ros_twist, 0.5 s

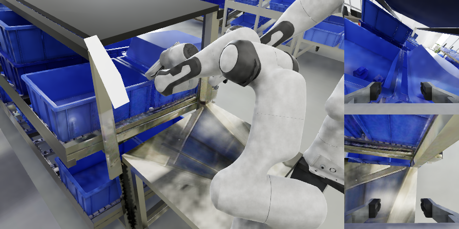R 509 -198 208, 14 2 -99, 8 -100 -1, 66. L 724 22 308, 85 -10 -52, 10 -93 35, 66. Camera -106 695 843, 58 -54 -61, -68 -73 0

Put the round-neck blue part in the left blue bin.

right_twist: {linear: {x: 0.000, y: 0.000, z: 0.000}, angular: {x: 0.00, y: 0.00, z: 0.00}}
right_gripper: {position: 0.066}
left_twist: {linear: {x: -0.034, y: -0.003, z: 0.002}, angular: {x: -0.09, y: 0.07, z: -0.01}}
left_gripper: {position: 0.066}
